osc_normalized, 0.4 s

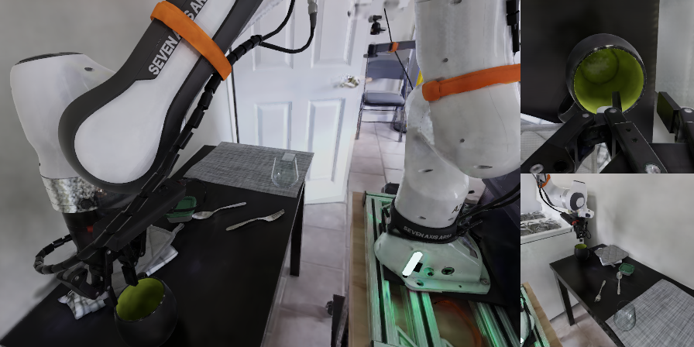R 493 323 157, -2 16 -99, 2 99 16, 40. Camera 182 496 534, 28 -80 -53, -95 -30 -4

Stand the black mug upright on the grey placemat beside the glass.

[-0.066, 0.014, 0.003, 0.020, 0.005, -0.003, 0.11]
